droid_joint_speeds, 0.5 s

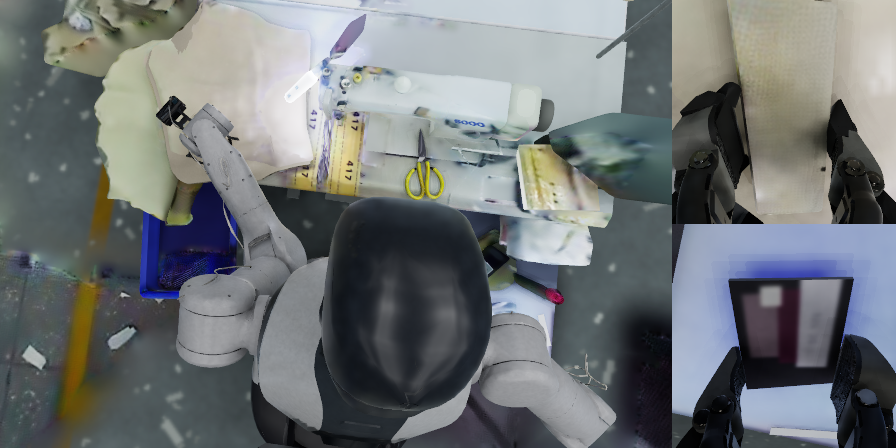R joints -120 -42 58 -52 -153 1 -10, -114 -495 24, -2 3 -100, 88 48 0, 63. L joints 62 -103 -128 -92 113 20 -81, 400 448 302, 18 28 -94, 85 -53 0, 51. Camera 121 60 1516, 7 2 -100, 14 -99 -1

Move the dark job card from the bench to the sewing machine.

[-1.07, 1.11, 0.42, -1.08, 0.84, 0.02, 0.00, 0.57, 0.17, -0.14, -0.40, -0.61, 0.03, -0.29, -0.20, 0.90]
